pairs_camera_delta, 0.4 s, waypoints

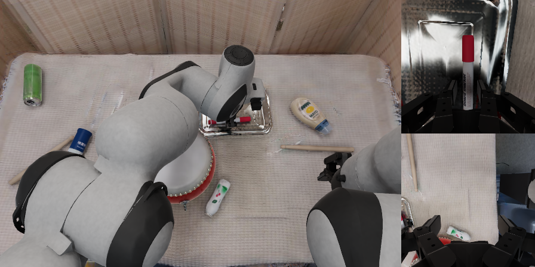R 247 133 554, -1 40 92, -6 92 -40, 82. L 92 -51 939, 1 39 92, 8 92 -39, 32. Camera 873, -1 -39 -92

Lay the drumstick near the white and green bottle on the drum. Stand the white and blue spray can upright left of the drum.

R: position x=+13 y=-11 z=+31 rotation rx=+0.0 ry=+0.0 rz=+0.1 grip=-31 | L: position x=-49 y=-28 z=-30 rotation rx=-1.2 ry=-3.3 rz=-4.0 grip=+40
